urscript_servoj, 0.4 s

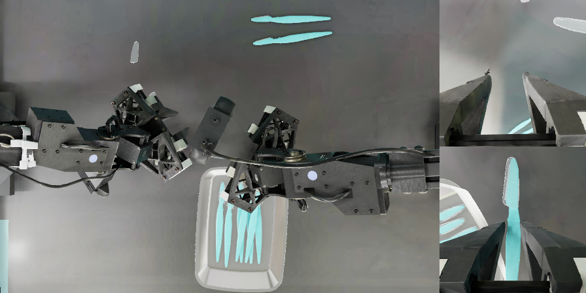R joints 5 11 16 -13 47 40, -10 -29 106, 14 30 -94, 89 -45 -1, 9. L joints -2 5 37 28 30 121, 37 82 55, 22 -35 -91, 82 57 -2, 27. Camera -12 -9 870, 1 2 -100, 1 -100 -2
servoj([0.0933, 0.1836, 0.2844, -0.2295, 0.8261, 0.7023]) # right
rq_move(221) # right
servoj([-0.0396, 0.0949, 0.6410, 0.4834, 0.5285, 2.1198]) # left
rq_move(150) # left

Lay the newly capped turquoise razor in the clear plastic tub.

servoj([0.2104, 0.2511, 0.1848, -0.3503, 0.9786, 1.1662]) # right
rq_move(255) # right
servoj([-0.0764, 0.1215, 0.6214, 0.5749, 0.6447, 1.7854]) # left
rq_move(130) # left
